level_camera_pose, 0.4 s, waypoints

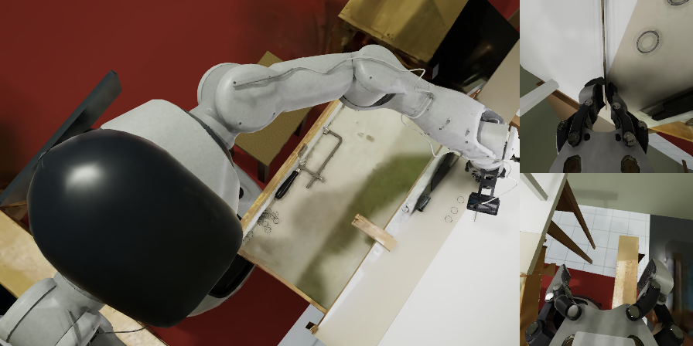R 26 1069 -361, 72 57 -40, -47 -2 -88, 120. L 590 1180 252, 37 91 -16, -87 40 28, 3. Camera 1371, 0 98 22, 100 0 0
R506767160572557460453498412120 L647795313537591484413540528003

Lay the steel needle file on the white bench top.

L648795313538591484413541527016
